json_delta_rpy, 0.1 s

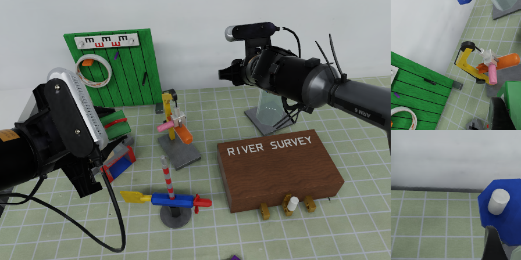R 551 -73 185, 80 5 -59, 7 -100 1, 38. L 288 167 294, 72 -47 -52, -69 -37 -62, 34. Camera 18 34 588, 66 3 -75, -1 -100 -5

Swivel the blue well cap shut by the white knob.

{"right": {"rotation": {"roll": -0.1, "pitch": 0.1, "yaw": 0.0}, "grip": 0.39}, "left": {"grip": 0.00}}
